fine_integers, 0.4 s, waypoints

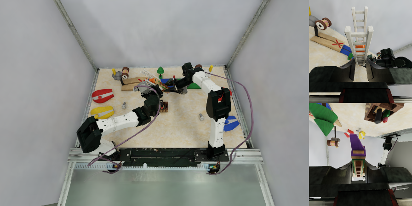R 392 -25 191, -10 81 -57, -98 -18 -10, 32. L 340 39 285, 100 8 -4, 9 -81 58, 31. Camera -156 12 972, 49 4 -87, 1 -100 -4
39156,-2465,19137,-18248,14394,8559,3152,34001,3893,28482,19072,7031,18851,3136

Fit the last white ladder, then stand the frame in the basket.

36947,-1283,19937,-19054,12754,8453,0,35983,6109,29482,18898,8099,19411,0
